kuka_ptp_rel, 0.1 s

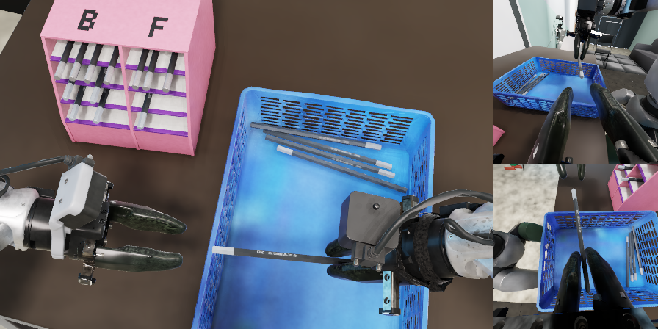R joints -67 -52 62 4 36 13 59, 287 -29 151, -5 66 -75, 97 22 13, 6. L joints -9 62 -8 7 -48 4 -74, 252 134 156, 21 -96 -20, -96 -24 15, 24. Camera 77 0 730, 43 14 -89, 30 -95 0

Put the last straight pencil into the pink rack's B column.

R: PTP_REL {A1 0.05, A2 -0.03, A3 -0.02, A4 0.06, A5 0.00, A6 -0.23, A7 0.05}
R: GRIP(0.0)
L: GRIP(24.7)
